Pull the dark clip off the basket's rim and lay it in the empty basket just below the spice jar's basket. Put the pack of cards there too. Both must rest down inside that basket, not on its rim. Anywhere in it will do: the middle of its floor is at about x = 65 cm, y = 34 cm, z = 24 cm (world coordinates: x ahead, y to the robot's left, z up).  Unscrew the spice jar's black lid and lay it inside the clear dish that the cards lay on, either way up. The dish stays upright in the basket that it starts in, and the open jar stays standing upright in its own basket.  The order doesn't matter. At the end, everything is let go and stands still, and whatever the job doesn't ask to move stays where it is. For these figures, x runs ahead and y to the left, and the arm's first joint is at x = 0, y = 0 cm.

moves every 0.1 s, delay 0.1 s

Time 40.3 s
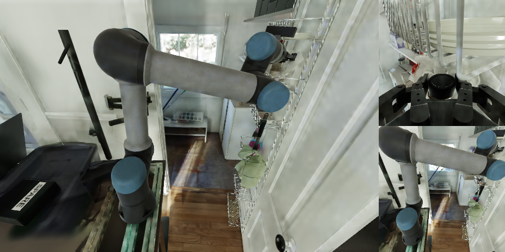C533 R601527427567519571572503431041

R498499501
R497499501
hold
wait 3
R498499501500501501490
R495496505500504502490
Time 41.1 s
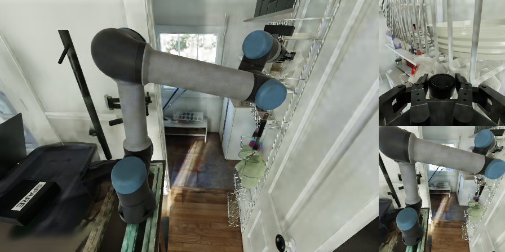C533 R600526427569520570571503430041

R489493509499507503490
R483489512499511504490
R476486511498513505490
R470484510498516506490
R464483506497516506490
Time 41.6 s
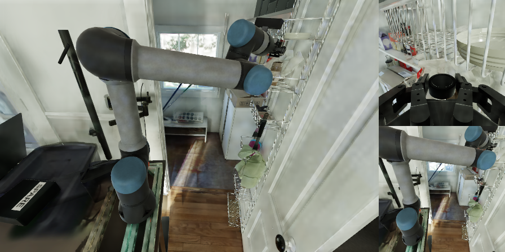C533 R593522431577525559560506420041

R460482501498517505490
R457480496498516504490
R458481492498516502490
R463483490497513502490
R471487490498510501490
